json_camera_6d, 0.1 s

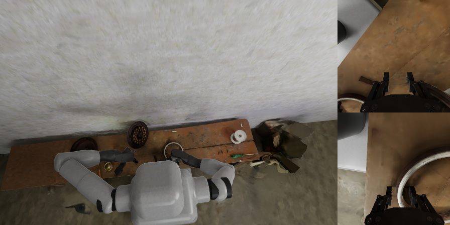R 59 393 1324, 1 39 92, -31 -87 38, 33. L -258 360 1233, 2 39 92, -75 -61 27, 33. Camera 1393, -1 -39 -92
{"right": {"position": [0.059, 0.393, 1.324], "rotation": [-0.951, 0.290, -0.111, -0.310, -0.872, 0.378], "gripper": 0.033}, "left": {"position": [-0.258, 0.360, 1.233], "rotation": [-0.663, 0.693, -0.284, -0.748, -0.605, 0.272], "gripper": 0.033}}

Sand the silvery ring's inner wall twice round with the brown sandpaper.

{"right": {"position": [0.059, 0.390, 1.315], "rotation": [-0.950, 0.291, -0.114, -0.312, -0.871, 0.379], "gripper": 0.034}, "left": {"position": [-0.257, 0.360, 1.233], "rotation": [-0.663, 0.693, -0.284, -0.748, -0.604, 0.274], "gripper": 0.033}}
